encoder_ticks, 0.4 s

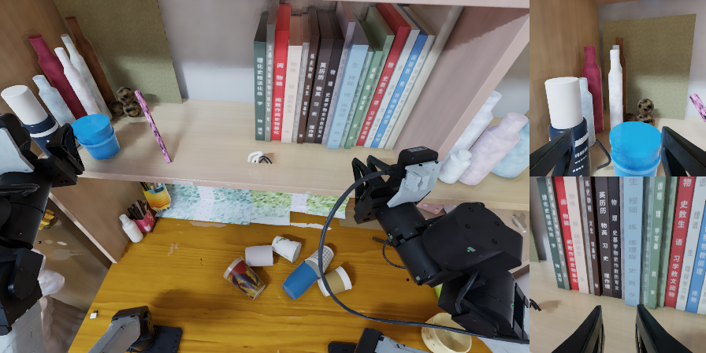R joints 59 53 93 -32 38 -5, 199 -180 557, 93 35 11, 35 -94 0, 26. L joints 15 50 104 -43 0 0, 181 357 595, 95 25 19, 26 -97 -1, 64. Camera -130 -31 868, 67 5 -74, 8 -100 1
2719,2653,3109,1679,2481,1995,26,2217,2622,3230,1561,2048,2050,64

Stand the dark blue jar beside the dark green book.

2721,2655,3109,1680,2485,1996,26,2308,2617,3223,1555,2013,2048,65
